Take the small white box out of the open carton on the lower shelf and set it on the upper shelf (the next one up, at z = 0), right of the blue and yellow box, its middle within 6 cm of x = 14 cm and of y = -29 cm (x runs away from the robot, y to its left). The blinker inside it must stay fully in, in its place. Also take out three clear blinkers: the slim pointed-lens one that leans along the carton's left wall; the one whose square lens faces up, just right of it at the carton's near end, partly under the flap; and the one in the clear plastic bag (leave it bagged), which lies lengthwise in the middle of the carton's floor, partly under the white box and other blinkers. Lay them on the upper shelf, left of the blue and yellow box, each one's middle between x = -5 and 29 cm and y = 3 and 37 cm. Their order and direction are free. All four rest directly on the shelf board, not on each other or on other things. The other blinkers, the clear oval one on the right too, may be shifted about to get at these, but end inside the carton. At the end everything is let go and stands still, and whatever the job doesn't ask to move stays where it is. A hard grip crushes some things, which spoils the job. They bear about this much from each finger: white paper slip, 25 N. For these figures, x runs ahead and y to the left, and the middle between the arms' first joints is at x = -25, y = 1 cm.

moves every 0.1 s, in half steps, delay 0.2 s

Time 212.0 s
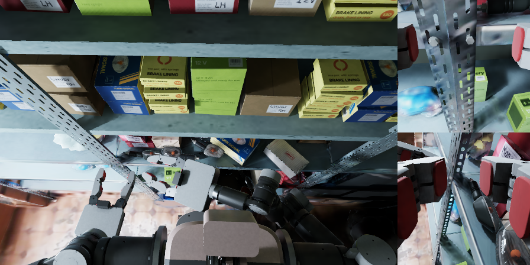C567 R450729310415535538532478592043e567745270 L412760312509529595599505489106e349705220

hold
R500500500500500500508
hold
hold
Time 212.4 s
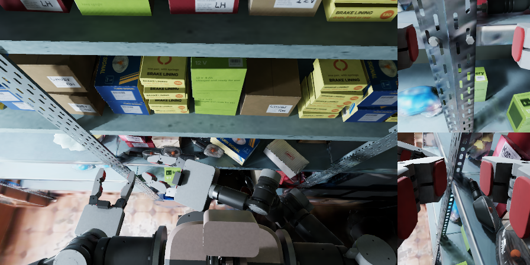C567 R450729310415535538532478592043e567745270 L412760312509529595599505489106e349705220

R500500500500500500505
R500500500500500500507
hold
hold
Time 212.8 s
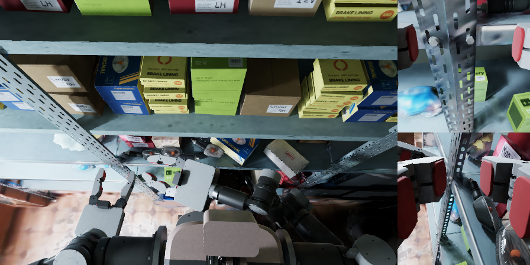C567 R450729310415535538532478592042e567745270 L412760312509529595599505489106e349705220

R500500500500500500506
R500500500500500500506
hold
hold
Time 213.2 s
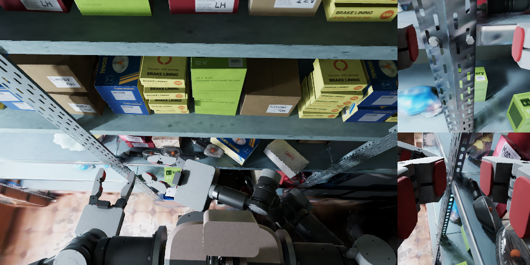C567 R450729310415535538532478592039e567745270 L412760312509529595599505489106e349705220

R500500500500500500508
hold
hold
hold
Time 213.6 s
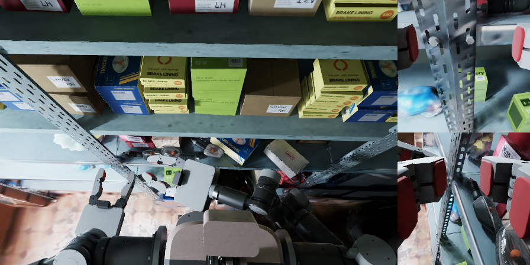C567 R450729310415535538532478592037e567745270 L412760312509529595599505489106e349705220

R500500500500500500507
hold
hold
R500500500500500500506
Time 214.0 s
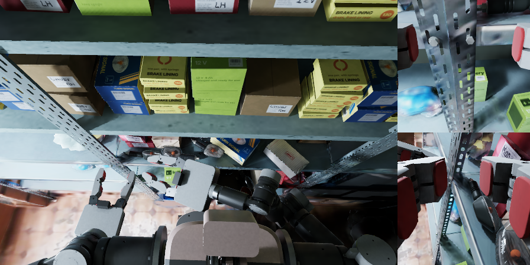C567 R450729310415535538532478592034e567745270 L412760312509529595599505489106e349705220

hold
hold
hold
R500500500500500500509
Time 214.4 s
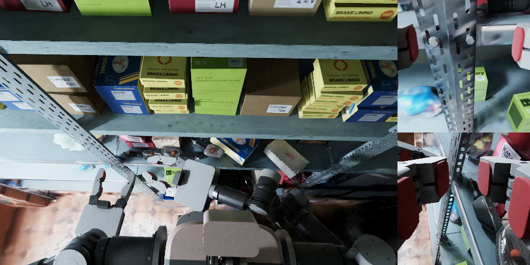C567 R450729310415535538532478592035e567745270 L412760312509529595599505489106e349705220

hold
hold
R500500500500500500505
R500500500500500500508
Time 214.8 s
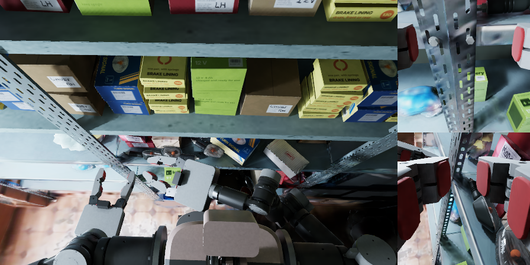C567 R450729310415535538532478592036e567745270 L412760312509529595599505489106e349705220

hold
hold
hold
R500500500500500500507
